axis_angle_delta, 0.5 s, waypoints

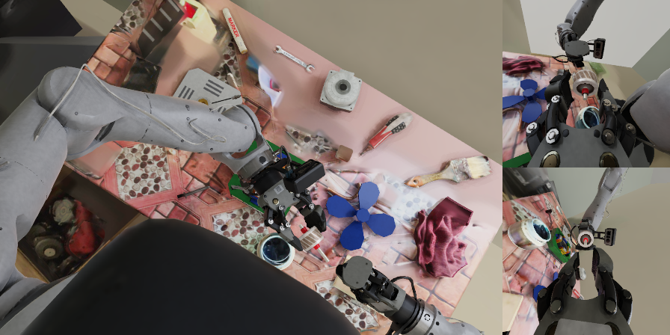R 250 -160 167, 2 99 12, 31 -12 94, 23. L 263 -75 168, -34 -94 -2, -89 32 34, 45. Camera 198 8 1078, 13 8 -99, 54 -84 0

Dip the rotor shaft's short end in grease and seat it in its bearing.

right position: -0.1 0.5 0.0; rotation: 0.51 0.32 0.80 0.3; gripper: 2.4
left position: -0.1 -0.1 0.0; rotation: -0.86 0.51 -0.05 1.2; gripper: 0.0
